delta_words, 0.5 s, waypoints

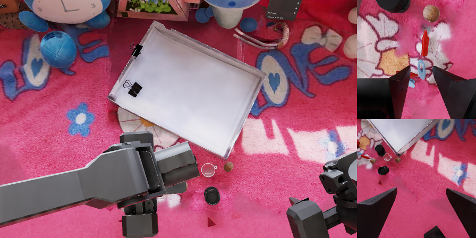R 233 560 15, -24 92 30, 92 11 38, 86. L -73 674 32, 0 100 0, 7 0 -100, 39. Camera 698, 0 97 24, 100 0 0

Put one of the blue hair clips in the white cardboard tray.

R right 0 tipaway 0 L down 8 ccw 1 close 9
